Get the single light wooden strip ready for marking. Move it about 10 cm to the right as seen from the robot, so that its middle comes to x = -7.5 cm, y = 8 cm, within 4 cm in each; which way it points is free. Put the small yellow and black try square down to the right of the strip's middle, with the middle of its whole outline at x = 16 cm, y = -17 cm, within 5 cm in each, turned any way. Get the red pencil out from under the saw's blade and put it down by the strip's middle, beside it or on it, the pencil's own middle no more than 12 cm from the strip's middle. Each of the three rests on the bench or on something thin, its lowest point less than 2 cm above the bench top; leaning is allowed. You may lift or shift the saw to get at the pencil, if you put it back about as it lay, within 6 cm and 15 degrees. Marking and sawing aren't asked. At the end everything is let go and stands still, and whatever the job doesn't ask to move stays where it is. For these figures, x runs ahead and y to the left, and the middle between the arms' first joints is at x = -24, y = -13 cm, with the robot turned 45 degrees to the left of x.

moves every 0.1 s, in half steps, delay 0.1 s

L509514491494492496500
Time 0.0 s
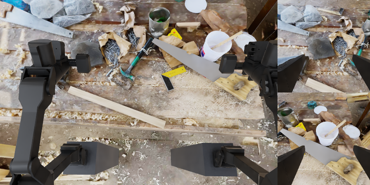C572 R590656339501564577600500499086 L435657340503565576600497498087

L518528482489484492500
L531552469479468484493
L542566459472458480493
L549578451466452477493
L551580450466450477500
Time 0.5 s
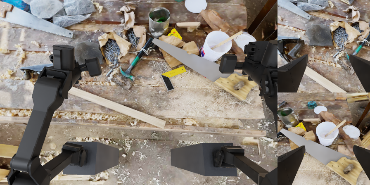C572 R590656339501564577600500499086 L444670331493579561596488526079

L553582449466448477491
L554580447466448477500
L552580447464450477491
L555580448463450476500
L557580448465450475492
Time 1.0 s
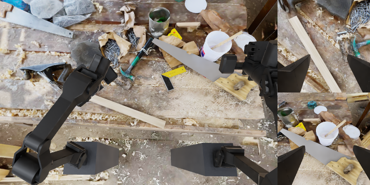C572 R590656339501564577600500499086 L457690318489595530571486569062

L557580448466450477500
L552572452468454480494
L548566456471458481500
L534546470480470486500
L522528480488480490500
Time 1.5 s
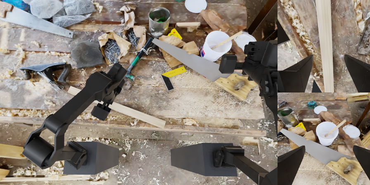C572 R590656339501564577600500499086 L469706307498600504541497591056

L510512493496492496500
L504504498
hold
hold
hold
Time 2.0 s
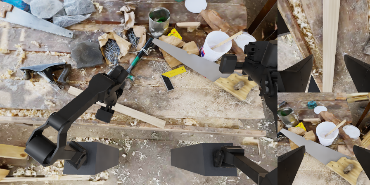C572 R590656339501564577600500499086 L470708306501600500535499594056

L502524504
L502548508
L499558507
L501552506
L500542504
L501538502
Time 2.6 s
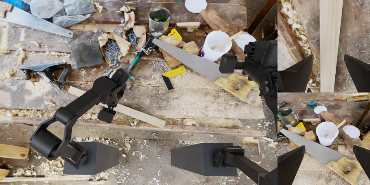C572 R590656339501564577600500499086 L471719307501600501535499594056

L500520500500500500460
L500506500500500500460
L500500500500500500460
L501500502500500500470
L500500500500500500470
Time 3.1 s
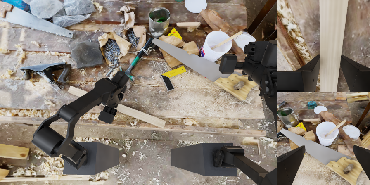C572 R590656339501564577600500499086 L470723307501600500535499594031

L500500500500500500470
L501482502
L500464500
L501458502
L497462499
L500476500
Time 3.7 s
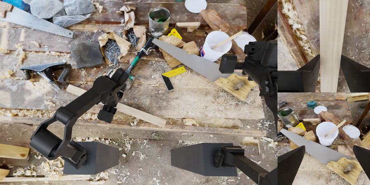C572 R590656339501564577600500499086 L471717307501600500535500594031

L500490500
L500500500
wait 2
L524498504500494500490
L551496508500486500490
L586488516499476498490
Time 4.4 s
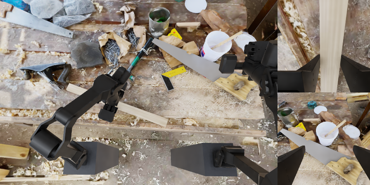C572 R590656339501564577600500499086 L474715308501600500533499594031

L603488518499472498490
L610488519499468498490
L610490519499466498490
L571520512499480498490
L535550507500494500490
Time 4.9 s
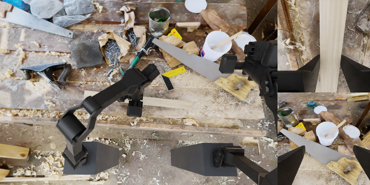C572 R590656339501564577600500499086 L498713312501600500508500600031

L509552505
L504536503
L500516500502500499520
L498506501502500499520
L501498502500500500519
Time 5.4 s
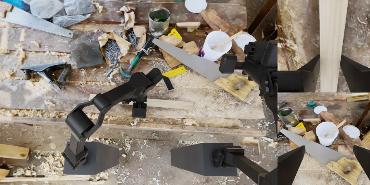C572 R590656339501564577600500499086 L501722313501600500508500600040

hold
hold
hold
hold
R485514501493498499500 L497474499
R471528501487494497500 L497446499
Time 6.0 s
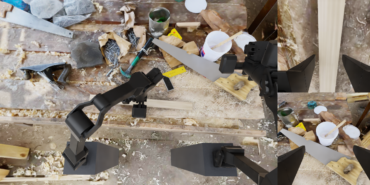C572 R589656339501565576600500499086 L501721313501600500508500600048

R445552502476490496493 L468430498
R430568503469488495493 L437428498
R419578502464486495492 L411442495
R419580502463486494500 L401456493
R414582502462486492493 L394464494
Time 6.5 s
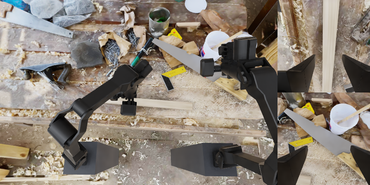C572 R571673340496583556599497511072 L485705312501600500507500600048

R414582502463486494500 L394462494
R414580502463484494492 L394460492501500502500
R416580501463484494500 L394462492
R416578501463484494492 L399464494
R416578501462486494500 L403466494
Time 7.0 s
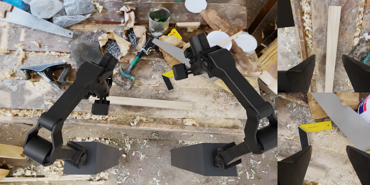C572 R552692340496596529597497524062 L461696311501600501507499600048

R420572501464486495493 L430474494
R427566501468486494500 L454482496
R449546501478490495500 L479490499
R467528501486494498500 L494496501
R486510503
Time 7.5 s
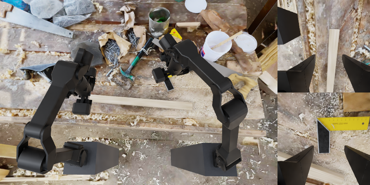C572 R535709340499600502594500535054 L448691310501600501507499600048

R496502502
hold
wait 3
R497522499
R495544498499498498500
R496556496
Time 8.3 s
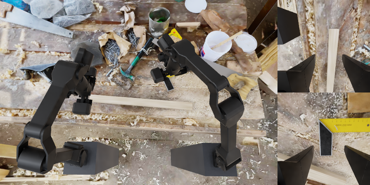C572 R534711340499600501594501535054 L448691310501600501507499600048

R496554497499496498500
R496546497
R500536500
R500520500500500500460
R500508500500500500460
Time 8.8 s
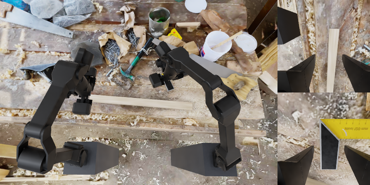C572 R533723339499600500593501537040 L448691310501600501507499600048

R499500498500500500460
R502500499499500498470
R502502499499500498470
R500500500500500500470
R500482500
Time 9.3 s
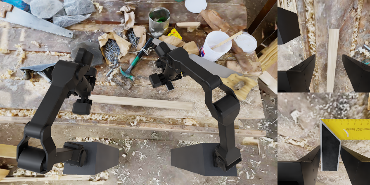C572 R533723339500600500593500537030 L448691310501600501507499600048

R501466497
R498456501
R498460501
R499476503
R500490500
